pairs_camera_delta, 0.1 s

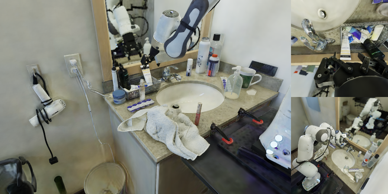R 33 -178 1014, -22 52 83, -88 25 -39, 88. Camera 503, -1 -86 -51

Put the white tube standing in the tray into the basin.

position x=+0 y=+0 z=+0 rotation rx=+0.0 ry=+0.0 rz=+0.1 grip=-1
